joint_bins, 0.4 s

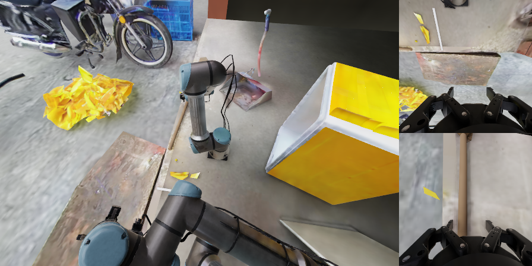R joints 22 -69 123 -154 -94 -153, 311 -693 204, 0 -18 -98, -100 7 -2, 88. L joints 73 -127 112 -103 -82 -15, 368 317 636, 48 0 -88, -1 100 0, 87. Camera 63 264 1239, 8 -53 -85, -99 -16 0

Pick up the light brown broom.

128 130 129 125 128 128 255 128 128 128 128 128 128 254
